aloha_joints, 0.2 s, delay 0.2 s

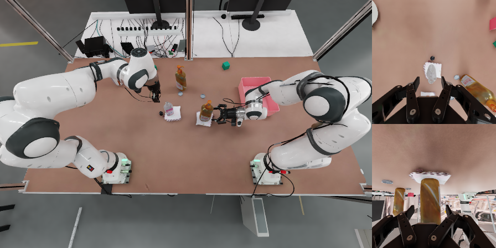R joints 0 17 24 -152 117 122 9, 343 -162 106, 13 93 -34, -99 13 0, 89. L joints -39 -5 0 -129 -2 124 -126, 396 209 258, -1 -3 -100, 100 -1 -1, 65. Camera -96 14 1051, 36 1 -93, 0 -100 -1
[-0.684, -0.094, 0.006, -2.253, -0.043, 2.168, -2.205, 0.73, 0.003, 0.289, 0.418, -2.657, 2.050, 2.122, 0.152, 1.00]

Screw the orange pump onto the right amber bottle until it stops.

[-0.737, -0.031, -0.040, -2.109, -0.010, 2.076, -2.039, 0.73, 0.003, 0.305, 0.416, -2.646, 2.048, 2.121, 0.149, 1.00]
